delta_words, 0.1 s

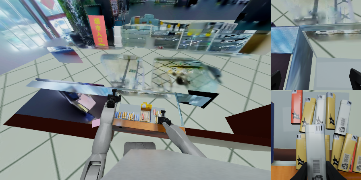R 282 900 232, 4 91 42, 99 0 -10, 24. L -229 726 439, -8 61 79, 99 17 -3, 89. Base. Camera 1003, -1 81 58, 100 1 0

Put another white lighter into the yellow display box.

R left 14 up 4 away 8 tipaway 1 tipright 1 close 24 L right 0 tipaway 0 B500500500
